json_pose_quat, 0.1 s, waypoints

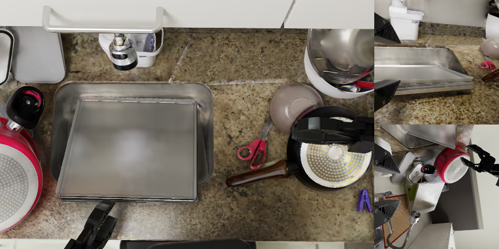R 361 -228 295, 10 100 -1, 14 -1 99, 44. L 191 192 142, 77 -37 -52, -55 2 -84, 59. Camera 157 9 1266, 22 0 -98, 1 -100 0
{"right": {"position": [0.361, -0.228, 0.295], "rotation": [0.015, -0.084, -0.705, -0.704], "gripper": 0.044}, "left": {"position": [0.191, 0.192, 0.142], "rotation": [0.213, -0.542, 0.681, -0.444], "gripper": 0.059}}

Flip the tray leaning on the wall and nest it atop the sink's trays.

{"right": {"position": [0.362, -0.227, 0.295], "rotation": [0.017, -0.084, -0.704, -0.705], "gripper": 0.045}, "left": {"position": [0.189, 0.192, 0.138], "rotation": [0.213, -0.542, 0.682, -0.442], "gripper": 0.060}}
